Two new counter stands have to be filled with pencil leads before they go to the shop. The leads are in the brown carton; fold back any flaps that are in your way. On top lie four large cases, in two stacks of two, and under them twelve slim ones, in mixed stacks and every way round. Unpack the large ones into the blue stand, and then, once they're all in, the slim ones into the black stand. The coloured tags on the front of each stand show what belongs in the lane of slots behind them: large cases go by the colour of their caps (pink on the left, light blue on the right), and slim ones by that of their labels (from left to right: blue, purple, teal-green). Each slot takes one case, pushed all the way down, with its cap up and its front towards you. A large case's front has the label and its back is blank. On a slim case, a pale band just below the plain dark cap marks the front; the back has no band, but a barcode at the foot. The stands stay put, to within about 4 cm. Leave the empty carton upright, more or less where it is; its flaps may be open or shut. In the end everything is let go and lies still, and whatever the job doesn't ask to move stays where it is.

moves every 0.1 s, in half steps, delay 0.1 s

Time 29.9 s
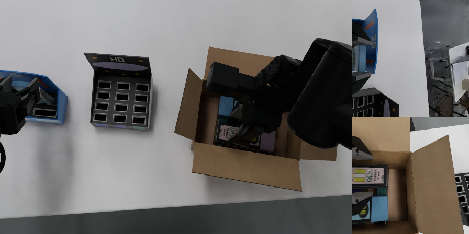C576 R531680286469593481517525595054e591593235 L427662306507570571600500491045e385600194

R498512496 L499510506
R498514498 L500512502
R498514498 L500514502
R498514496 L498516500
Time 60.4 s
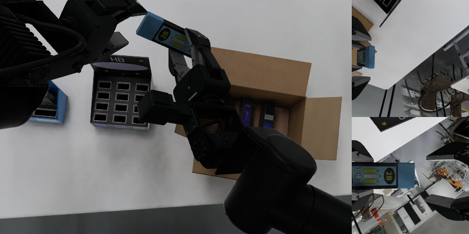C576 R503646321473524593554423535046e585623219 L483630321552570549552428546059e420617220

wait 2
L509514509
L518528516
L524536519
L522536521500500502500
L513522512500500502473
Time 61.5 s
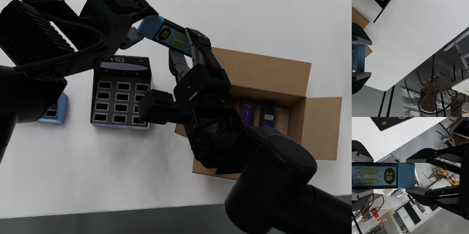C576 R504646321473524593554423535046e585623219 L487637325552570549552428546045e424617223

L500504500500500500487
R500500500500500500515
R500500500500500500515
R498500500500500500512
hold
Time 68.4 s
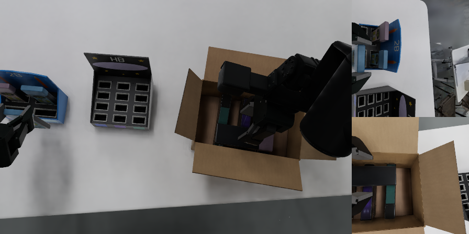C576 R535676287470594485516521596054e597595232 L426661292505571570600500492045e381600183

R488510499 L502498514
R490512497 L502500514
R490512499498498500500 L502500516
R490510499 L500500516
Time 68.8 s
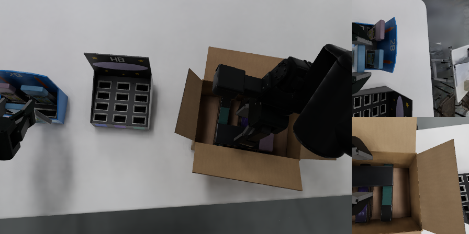C576 R533678286470594484515521596054e595596232 L426661295506571570600500492045e383602185

R488510499 L500500516
R488510499500498502500 L502500514
R488510499 L502500514
R490512497 L503504512
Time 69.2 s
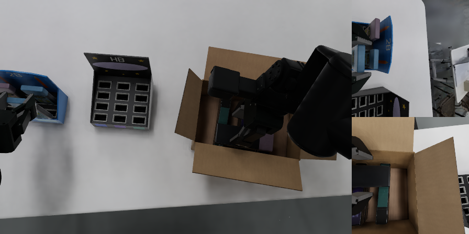C576 R532680286470594483514522597054e593598233 L426661298506571570600500492045e384604187

R490514497 L501508510
R492512497 L501510508
R494510497500498500500 L501510506
R496512498 L502512502
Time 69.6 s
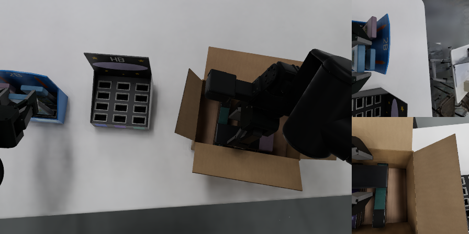C576 R531683286470594483514522597054e592599233 L426663300505571570600500492045e386605188

R496512498 L502514500
R497514496 L500514500
R496514498 L502516500
R497514496 L500516500
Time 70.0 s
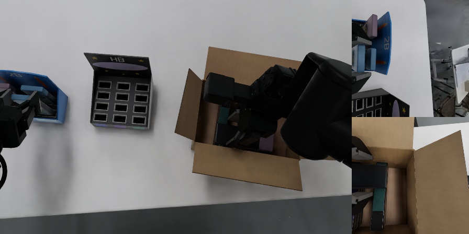C576 R531685285470594483513522597054e592600232 L426665300505571571600500492045e386607188

R496512498502500498500 L502516498
R496512498 L500516498
R497512496504500500500 L502516498
R497510496510500499500 L500516500
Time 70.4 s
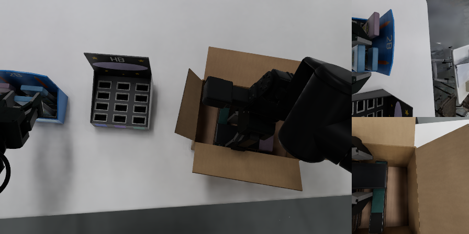C576 R531688285471594485514520597054e592601231 L426668300505571571600500492045e387608188

R496506498516498498500 L500516500
R496502498518498498500 L500516498
R496500498508500501478 L502510498498502500514
R496498498502500500478 L502506498498502500508
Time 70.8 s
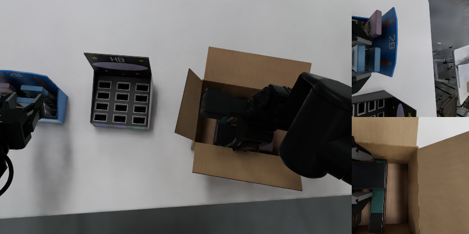C576 R530689285472596494513510599047e594602230 L426671300506571570600500492047e387609188

R496500498500500500485 L500500502500500500505
R496500498500500500487
R498500500500500500487
R498500500500500500487
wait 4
R499470506 L499466488
R501442512 L499432476
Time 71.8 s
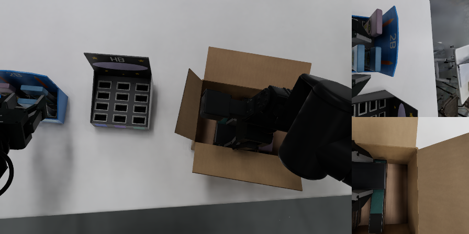C576 R530688284472596493514511599046e595601230 L427670299506572569600499492053e386606187

R501408526 L501408474504502502500
R504394531 L506410468505504505500
R505400529502502504490 L526436471511508507507
R505414525499504506490 L545462477515512512507
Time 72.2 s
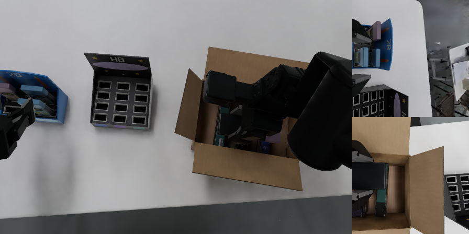C576 R530670288471595493514511598046e597594232 L428653294505568573599503490054e382599184

R506440517 L543484481509512509505
R507458511495510509490 L548488484513514510500
R510468503488516517490 L561490481520516517500
R513480508490514513490 L555500478513512510500
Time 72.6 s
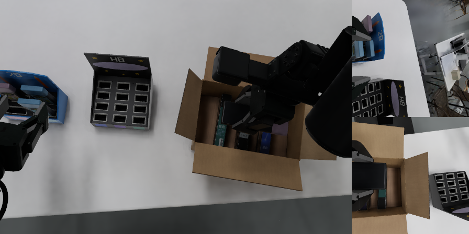C576 R531661290464593490519518597046e599591232 L438649291506560580597516482059e381599183

R513484506490514513490 L557500481511514509500
R512482499486518518490 L562492483518516516500
R514486504490516515490 L554496482513514510500
R514488504488516515490 L554496482513514510500
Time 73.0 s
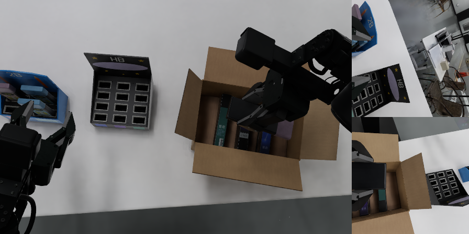C576 R533658290453587487526527593046e602592230 L448648288509552585593525475059e384604183

R514484500486518518490 L563492481518516514500
R516488504490514513490 L555496480513512510500
R514488504488516515490 L552496482513512510500
R512482499485518520490 L565492482518516514500
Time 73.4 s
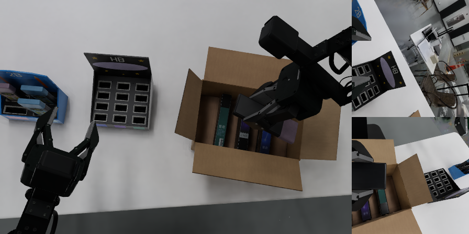C576 R534655289442580485532540586046e604593228 L459647285512542590588538471059e386609184

R516488504490514513490 L552496482513514510500
R514488502488516513490 L552496482513514510500
R512482499483520520490 L564492484518516514500
R516488504490516515490 L554498482513514510500
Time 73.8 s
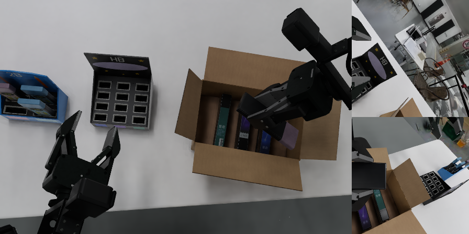C576 R536652289430570485536552577046e606595226 L470645282518531593580551468059e390613185

R516490504490514513490 L552496482513514512500
R512484501486518518490 L563492481518516516500
R514488504488516515490 L554496482513514510500
R516488502488514513490 L552496482513514510500
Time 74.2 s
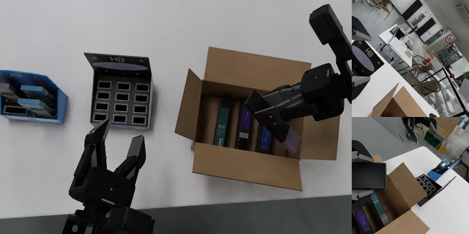C576 R538650289422561487537562569046e608597223 L481644279525523594572561466059e394618188

R514482502486518518490 L563492481518516514500
R516488504490516513490e506518485 L550500484511512511500
R516490502490516513490e506520485 L550500486513512512500
R510482499485518520490 L560492483520516517500
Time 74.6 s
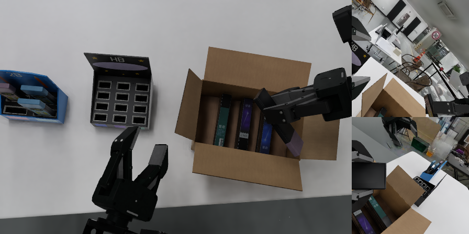C576 R540647288415551491537572559046e610600221 L491642277532513594562572469059e398620192

R514490502488514515490 L548500484511514511500e517502528
R516490504488514515490 L548498486513514512500
R514482502486518518490 L560492485520516515500
R516490502490516513490 L550500484513512512500
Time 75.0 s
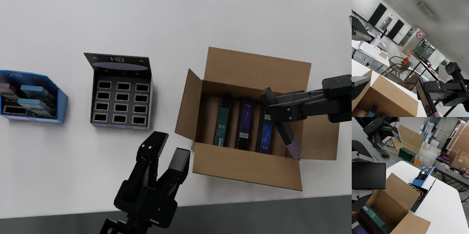C576 R542644288408539496533582547046e611603218 L503640273541505591552581472059e402621198

R516490502490516515490 L548500486512512514500
R514484502486518518490 L562494483518516516500
R516490502488514513490 L548496486513512512500
R516488502488514515490 L548498486515512512500
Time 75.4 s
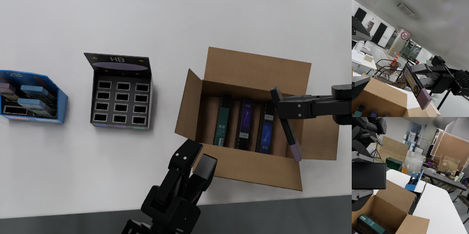C576 R544642288404529503528589537046e613606214 L514640270549500587542588477059e408623204

R516484502486520518490 L560494483520516517500
R516492502488516513490 L548498486513512512500
R516492500488514515490e514502482 L546496487513512512500
R516484502486518518490e517502476 L560494485520516517500e536486549
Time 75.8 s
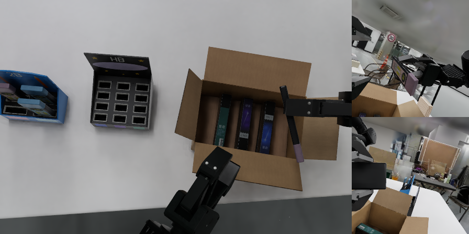C576 R545638288402517511519595526046e614608210 L524638267557495582531594484059e413622210

R518498500489514511490 L546496487515512512500e529486542
R514494500488514513490 L544496489515512512500
R514486504488516515490 L548496488516512514500
R516492502490514513490 L548496488515512512500
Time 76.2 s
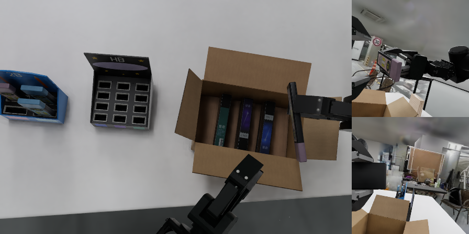C576 R548636288403509520512598514046e616609206 L535637264565491575521598494059e419620217

R512496503495508507490 L525498493507506507500
R508496501495508505490 L519498494507504507500
R508490503495508507490 L523498493507506507500
R508494501495508505490 L525498493507506505500
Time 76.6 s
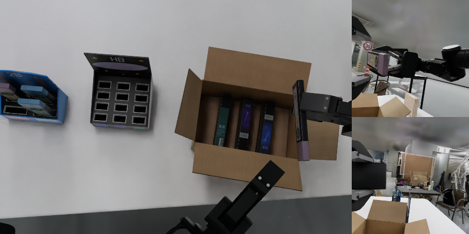C576 R549636288403504526507599509046e617611203 L541636262569490571516599499059e424618221

R508494503495506505490 L519498496505506505500
R508494501497504506490 L515500496503504504500
R506494503498506504490 L514498498505504505500
R506494503498506504490 L515500496505504505500
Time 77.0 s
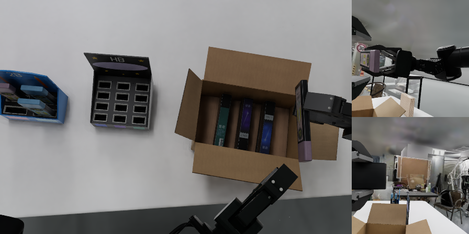C576 R550635288404501529503600506046e618612201 L544636261572489568513599502059e427617224

R506494501498504504490 L512498497505502505500
R506494503498504504490 L510500497
R504496502 L506500501
R504498502
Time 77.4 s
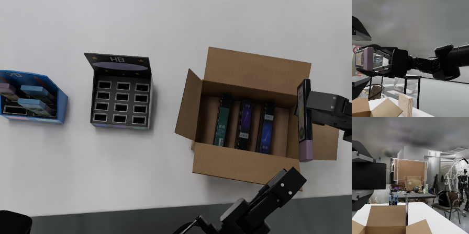C576 R550634288405500531501600504046e618612199 L546636261573489567511599504059e428617225

R503496504
R503496504
R504496502
R502498502
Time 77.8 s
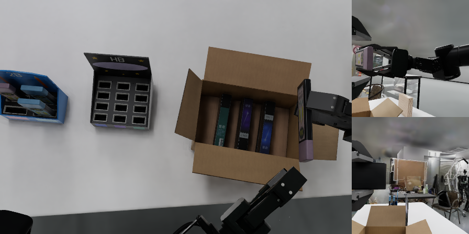C576 R551634288405500531501600504046e618612199 L546636261573489567511599504059e429617225

hold
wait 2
L511498511500502500500
L523496523498502500500
L529492530498502500500
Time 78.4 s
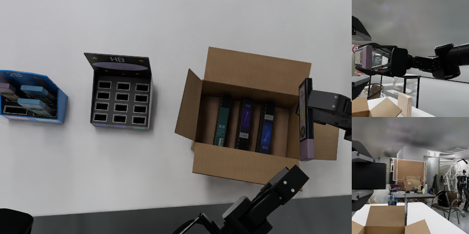C576 R551634288405500532501600504046e618612199 L549636263574490567511599503059e430616226

L529492530
L516496518500500500473
L503498506500500500473
L500500500500502500481
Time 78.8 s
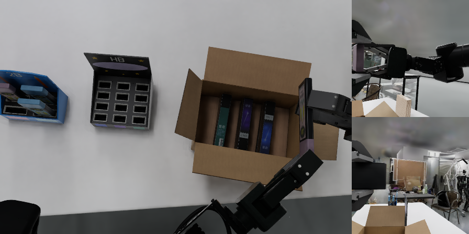C576 R551634288405500532501600504046e618612199 L552635267574490566511599503045e433615228

L500502500500500500488
L500502500500500500487
L498502500500500500487
R500500498500500500515
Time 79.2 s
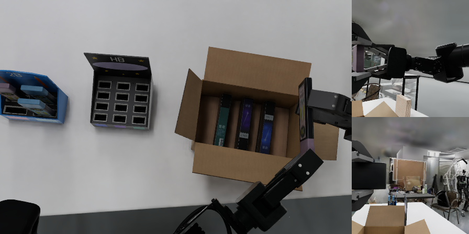C576 R551634288405500532501600504046e618612199 L552635267574490566511599503045e433615228

R500500498500500500515
R500500500500500500512
hold
hold
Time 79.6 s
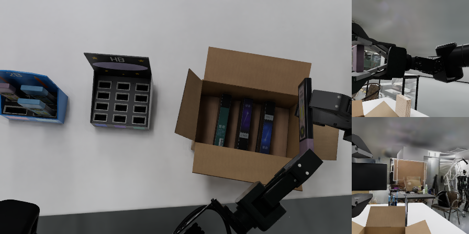C576 R550634288405499532501600504059e619612199 L552635267574490566511599503045e433615228

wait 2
R531500492
R559500481
R573504479
R540510489497502490474 L471500505491494493490
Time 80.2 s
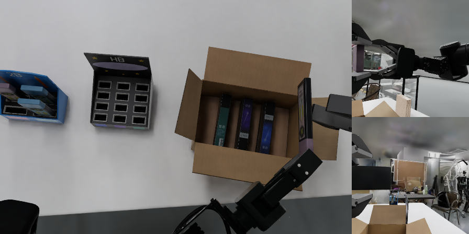C576 R560633285405499531500600505059e621610197 L552635267574490566511599503045e431616226

R508514499496502481474 L441500509483488488490
R494510501498500482483 L437496509484486486490
R494514501498500482500 L439494507484486486490
R492514501496500479500 L433496508480484485490
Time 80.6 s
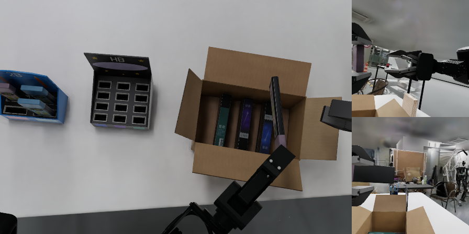C576 R561637285406513532514599502035e624607196 L540636268567492574519598492045e423618221

R492510501496500481500 L436494511482486486490
R494510501498500482500 L437492509484486484490
R494514501496500479500 L432494510482484484490
R492512501496500481500 L437496509484486486490
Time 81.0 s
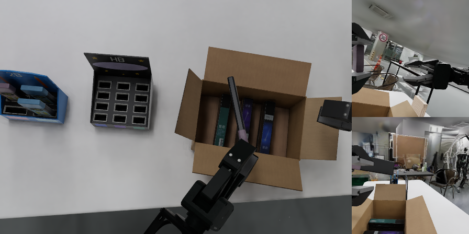C576 R560639286409528532529596499035e625605196 L525636271558497581531593482045e414620214

R492510501498500484500 L437492509484486486490
R492512501498500482500 L432494510482484484490
R492512501496500481500 L438492511484486484490e461488471
R492510501496500481500 L436494511484486486490e461484473
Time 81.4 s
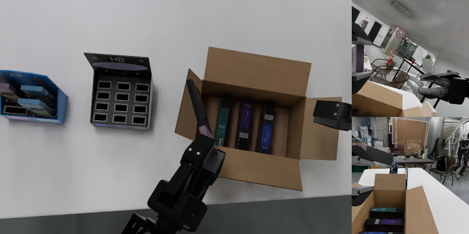C576 R558642286414540532541591497035e626603196 L512636272549503587543587474045e405619206

R494512501496500479500 L432492512484486486490
R494510499498500482500 L437492509486486486490
R492510501498500484500 L437492509486486486490
R492512501496500481500 L432494510484486484490
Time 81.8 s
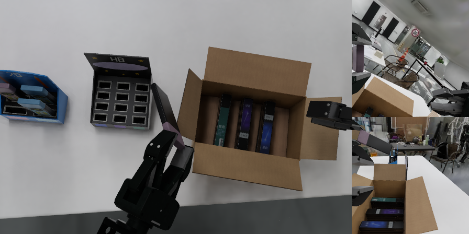C576 R558645287421553531554584494035e626602197 L498636274541510591553578468045e397615199

R490510501496500481500 L434492512486486486490
R490510501498500482500 L434492510486486486490
R490512501498500482500 L432492510484484486490
R488510501496500483500 L436494511485486488490
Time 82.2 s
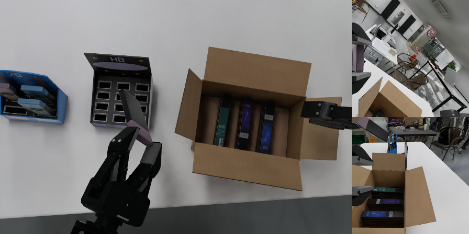C576 R557647287430564531566575492035e625602198 L484637276532518593565568465045e390610192

R488510501496500483500 L438490511486486486490
R490512501496500481500 L430494512484484486490
R490510501498500482500 L436490513486486486490
R488510501498500484500 L436492511486486486490
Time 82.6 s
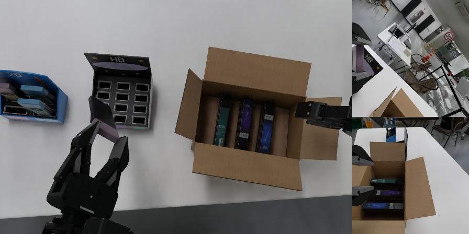C576 R556650288440574529575565490035e624602201 L471636278524527593575556464045e384602187

R488512501496500481500 L430494512486486486490
R488510501496498483500 L434494512485486488490
R488508501498498484500 L434496512485486488490
R492512501496500479500 L432494512483486488490
